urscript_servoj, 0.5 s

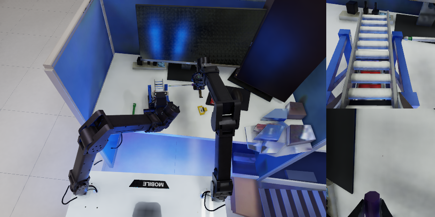R joints 7 128 115 -46 -2 91, 553 -217 125, 49 8 -87, -86 -11 -50, 13. L joints -56 117 79 0 -53 -34, 410 -28 140, 91 10 -40, 12 -99 2, 47. Camera -171 -44 946, 56 0 -83, 4 -100 3
servoj([0.1255, 2.2265, 2.0103, -0.7965, -0.0434, 1.5804]) # right
rq_move(216) # right
servoj([-0.9689, 2.0417, 1.3851, -0.0044, -0.9325, -0.6004]) # left
rq_move(119) # left

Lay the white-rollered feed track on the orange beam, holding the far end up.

rq_move(255) # right
servoj([-0.9689, 2.0467, 1.3724, -0.0045, -0.9485, -0.5996]) # left
rq_move(160) # left
